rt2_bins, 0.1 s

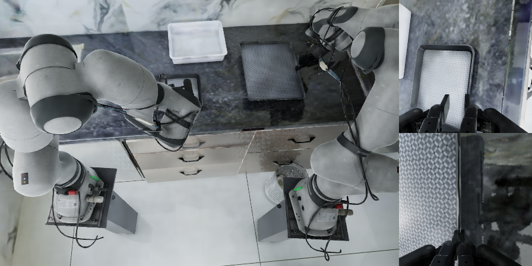R 619 -468 50, -5 40 -91, 10 -91 -40, 5. L 337 95 131, 47 -12 -87, -87 -23 -43, 26. Camera -280 -11 1125, 44 1 -90, 5 -100 1

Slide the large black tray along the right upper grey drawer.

0 124 129 124 128 127 128 255 128 128 128 128 128 128 180
